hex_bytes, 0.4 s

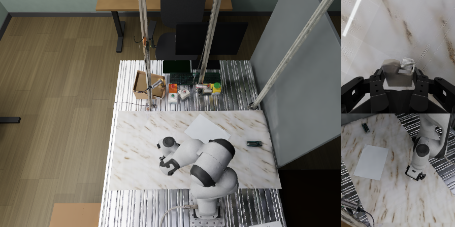R -14 1501 424, -1 100 0, 86 1 51, 47. Camera 1575, 0 89 46, 100 0 0

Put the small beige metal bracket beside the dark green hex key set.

885AEA7FF8027FD8A6EB7
